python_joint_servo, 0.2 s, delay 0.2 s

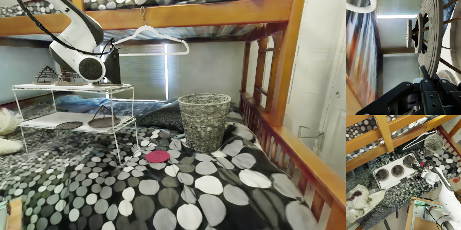R joints 0 -6 31 -133 123 126 135, 452 -481 533, 95 -29 -6, -5 7 -100, 5. Camera -498 -238 587, 77 -56 -31, -60 -80 -2
arm.servo_j([0.005, -0.105, 0.538, -2.328, 2.140, 2.203, 2.353])
arm.gripper.move(0.005)

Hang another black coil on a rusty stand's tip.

arm.servo_j([0.004, -0.112, 0.534, -2.332, 2.140, 2.201, 2.356])
arm.gripper.move(0.000)
